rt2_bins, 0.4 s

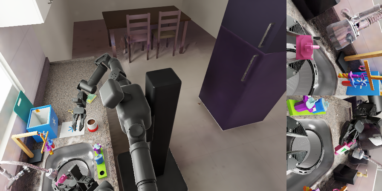R 361 -118 164, 24 87 -42, 97 -26 1, 30. L 446 195 112, 75 -49 -45, -62 -75 -21, 47. Camera 96 690 1164, -19 -70 -69, -96 26 0

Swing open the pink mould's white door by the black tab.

0 128 128 128 128 128 128 184 130 128 127 127 127 129 252
